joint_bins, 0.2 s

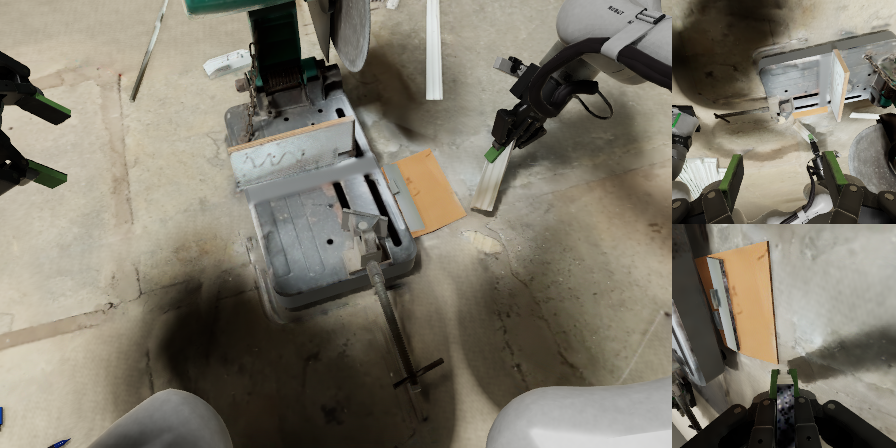R joints -51 65 55 -79 -20 98 -18, 609 -267 82, -34 51 -79, 25 -76 -60, 11. L joints 46 -37 -7 -133 -32 85 -56, 331 302 446, 17 -47 -86, 98 19 9, 75. Camera -2 5 846, 52 3 -86, 1 -100 -3

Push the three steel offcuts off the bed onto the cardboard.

130 130 127 131 128 127 128 0 128 128 128 128 128 128 128 210
